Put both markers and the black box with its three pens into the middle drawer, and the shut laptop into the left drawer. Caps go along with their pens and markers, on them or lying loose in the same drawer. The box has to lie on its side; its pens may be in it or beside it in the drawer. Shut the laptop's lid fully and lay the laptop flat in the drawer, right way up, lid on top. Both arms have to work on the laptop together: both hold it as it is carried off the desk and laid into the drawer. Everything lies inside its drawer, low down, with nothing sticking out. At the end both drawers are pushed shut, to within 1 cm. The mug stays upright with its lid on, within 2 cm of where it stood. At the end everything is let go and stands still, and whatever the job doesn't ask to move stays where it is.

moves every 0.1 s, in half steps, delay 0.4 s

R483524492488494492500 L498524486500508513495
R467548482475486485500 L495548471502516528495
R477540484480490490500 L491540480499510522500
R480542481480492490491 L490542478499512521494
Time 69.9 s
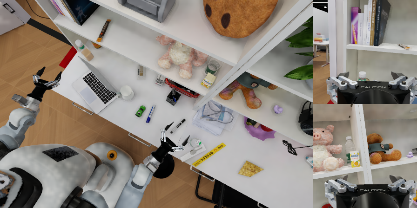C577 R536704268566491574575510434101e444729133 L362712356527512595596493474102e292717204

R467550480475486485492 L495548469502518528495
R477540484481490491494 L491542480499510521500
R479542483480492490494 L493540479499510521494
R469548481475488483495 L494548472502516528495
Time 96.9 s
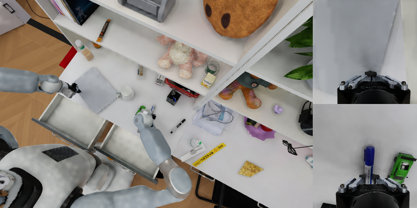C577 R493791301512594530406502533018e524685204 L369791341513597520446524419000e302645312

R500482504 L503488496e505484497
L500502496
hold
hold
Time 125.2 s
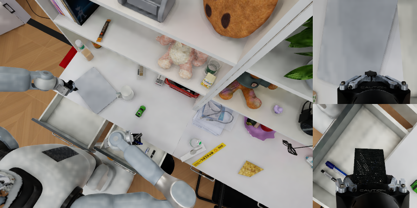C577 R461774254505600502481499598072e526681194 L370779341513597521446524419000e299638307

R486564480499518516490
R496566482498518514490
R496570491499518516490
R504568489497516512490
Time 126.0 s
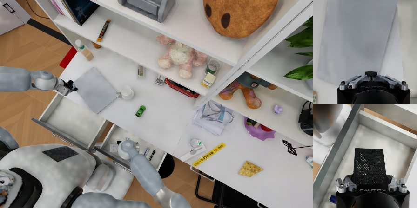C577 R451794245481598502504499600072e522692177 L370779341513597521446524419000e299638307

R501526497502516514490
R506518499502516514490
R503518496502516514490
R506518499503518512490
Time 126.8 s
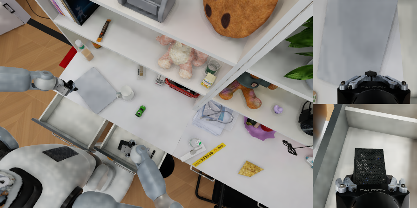C577 R450810244463592511527499596072e519695167 L370779341513597521446524419000e299638307

R505518496509504524490
R509516496506502513524
R511510495501502502524
R502502499500500500521
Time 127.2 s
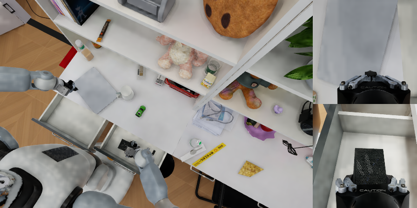C577 R449811245454587520537499593072e518694163 L370779341513597521446524419000e299638307

R502502499500500500507
hold
hold
hold
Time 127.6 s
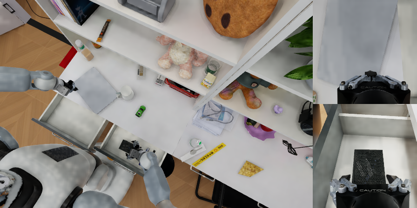C577 R450813244448582523538498592091e518693161 L370779341513597521446524419000e299638307

hold
R515476493
R531452486
R538434487
R535430490
R522416499
R513404505
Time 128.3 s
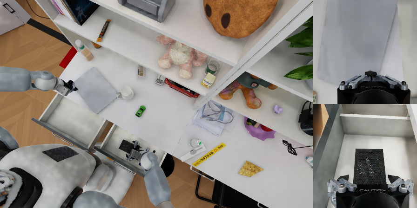C577 R452811243447582523538499592095e518690160 L370779341513597521446524419000e299638307

R502396510
R502396510
R499436507
R499476507
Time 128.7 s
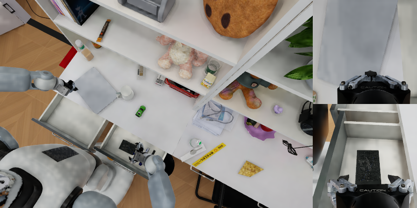C577 R459796240448582523539499592095e519678154 L370779341513597521446524419000e299638307

R496498502
hold
hold
hold
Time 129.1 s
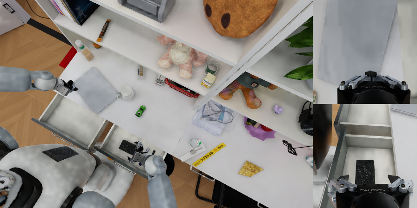C577 R459781242448582523538498592095e518669150 L370779341513597521446524419000e298638307

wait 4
R485498525502494495495 L499502507496492497514
R471496551505488491495 L497502512494484496513
R460488570507484492500 L496502520492482497511
R477492546504490494500 L498500514495490498500
R477492546506492493494 L497500517495490498513
R473496555507488490494 L497502517492484497513e512492508
R460490570508484489500 L498502523492482497509e515492508
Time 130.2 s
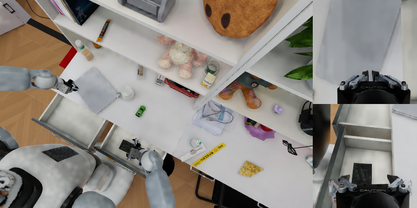C577 R455781248450584521533496594091e519675154 L369779342513597518453522415011e298639307

R477492546506490493500 L495500518497490499500
R479494545506492493494 L496502515495488498514
R477498555505488491494 L498502514492484497514
R461492567507484490500 L498500523492482497510
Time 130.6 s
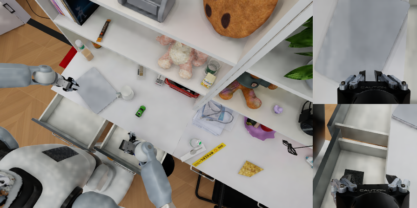C577 R449780257453586520525491596085e521685163 L369780344514598514462519409024e299639308

R481496544504492494500e493538547 L498500514496490497500e511492506
R477496541504492494494e491536548 L497500517496488497513e514490507
R477500555504490489495 L494502516493484499513
R463494568507486490500 L495502522492482497509
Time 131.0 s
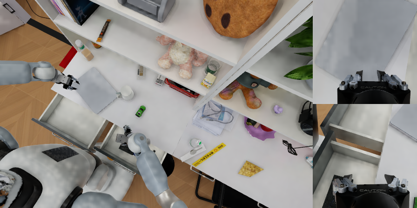C577 R444779268457588519516487598080e521694174 L369780347514598511471514405037e300639309

R480498542506492493500 L496502515495490498500
R482498542504492494494 L497500517495490498513
R474498554504488489494 L499500516492484497513
R466494569506486489495 L499500522492482497509e515496508
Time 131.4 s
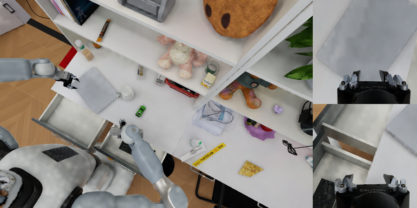C577 R438778278461590519508483598075e519701187 L368780349516598508481511402049e301639310

R480498542504490494500 L496500515497490499500e517492508
R482500542503492492494e479516550 L494502516496490500514
R476502553504488489495e471516566 L496502515492484497514
R461492569507486490500 L498502523492482497510
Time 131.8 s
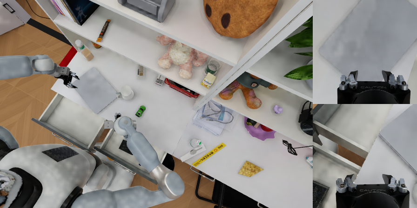C577 R432777287465592519499480598070e517705201 L368780352517598504491505401062e302640311

R484498545506492493500 L496502515496490500500
R482500542504492494494 L496502515496490500513
R476500553504488489494 L499500516494484496513
R468494564506486489495 L496500520492482497509
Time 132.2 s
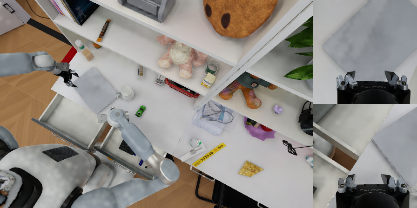C577 R427776297469593518489477597064e512707214 L368780354519598501501501400075e304640312

R481498544503492492500 L495500513495488498500e517492508
R487502535504494494494 L498502514497492499513e519490509
R489502534504494494494 L495500513497492499513
R486500531502494495500 L494500511496492500510
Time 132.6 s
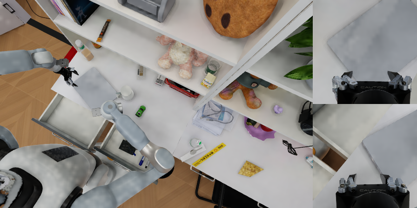C577 R421775307473594519480475595059e507707227 L368781357521598498511496401088e305641313

R490500527502494495500 L497502508496492500500
R493500523502496495500 L500502509497494499500
R495502518 L501500506
R496502515501498497500 L501500506500496500500e516490506
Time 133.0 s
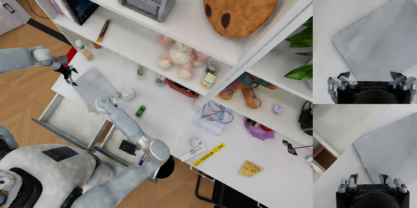C577 R417775314476595520474474593053e503705235 L367781359522597497517493402100e307641314

R498502514501496497500e495484518 L500500504497496499500e519488507
R496500515e496480520 L494500507
R499500516503498496500 L495500509500496500500
R500502509
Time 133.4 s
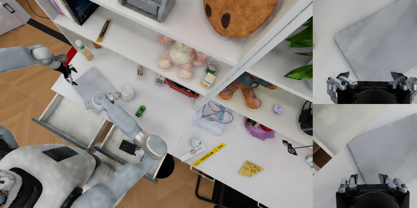C577 R415775318477595521471473592052e500704240 L367781360523597496521490403101e308641315

R502502504
R504502503
R504502503
hold
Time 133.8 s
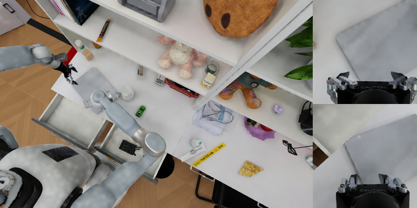C577 R414775320478595521469473591052e499702243 L367781361524597495523490403101e310640315

hold
hold
R498524501 L501522497
R498542501 L502540495
